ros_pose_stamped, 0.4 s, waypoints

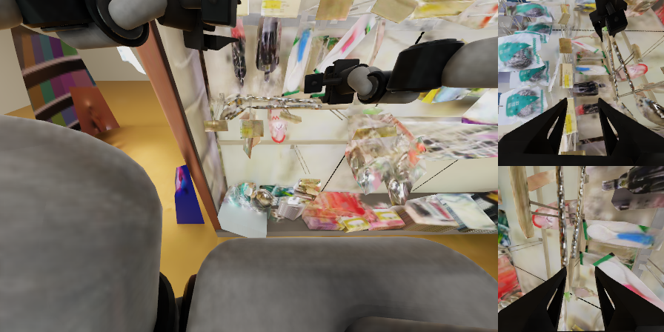R 551 -178 153, 89 13 -43, 43 6 90, 44. L 457 89 302, 66 -74 -17, -11 12 -99, 49. Base. Camera 65 61 298, 70 0 -71, -1 -100 0
right_pose: {position: {x: 0.5514, y: -0.1783, z: 0.1534}, orientation: {x: 0.555, y: 0.640, z: 0.402, w: 0.349}}
right_gripper: {position: 0.0440}
left_pose: {position: {x: 0.4574, y: 0.0889, z: 0.3024}, orientation: {x: -0.272, y: 0.714, z: -0.603, w: 0.229}}
left_gripper: {position: 0.0487}
base: {forward: 0.0000, left: 0.0000, turn_left: 0.000}

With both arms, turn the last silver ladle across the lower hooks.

finished: true
